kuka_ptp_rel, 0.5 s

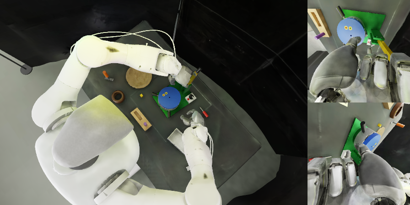R joints 120 -41 -60 100 -34 -15 -9, 461 -140 111, -13 51 -85, -92 26 30, 27, tips -49 -78 198, -46 -112 197, -27 -77 97, -7 -79 92, 11 -87 82. L joints 119 -13 -44 72 -85 9 17, 536 15 199, 8 16 -98, 68 -73 -6, 39, tips -50 69 197, -51 118 197, -27 78 99, -5 79 94, 13 85 84. Camera 222 -158 1119, 14 19 -97, 75 -66 -2

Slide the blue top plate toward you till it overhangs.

R: PTP_REL {A1 -6.09, A2 -11.44, A3 7.44, A4 12.58, A5 19.54, A6 -4.65, A7 3.21}
R: GRIP(29.7)
L: PTP_REL {A1 -7.05, A2 1.66, A3 0.45, A4 -6.47, A5 13.64, A6 12.74, A7 -4.21}
L: GRIP(64.1)
L: SET_thumb({thumb_x -4.6, thumb_y -9.8, thumb_z 1.1})
L: SET_index({index_x -4.8, index_y 12.5, index_z 1.6})
